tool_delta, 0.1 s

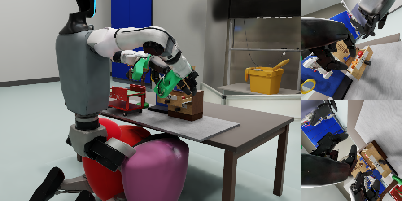R 156 196 1078, 66 72 20, -40 11 91, 30, tips 3 66 133, 1 105 126, -42 41 60. L 56 190 1215, 22 92 33, -79 -3 61, 31, tips 4 -66 130, 0 -105 126, -42 -40 59. Camera 352, 0 20 98, 100 0 0

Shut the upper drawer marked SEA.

R511529494492487505485t501503499i500499500 L508532492503501501510t500501500i500500500
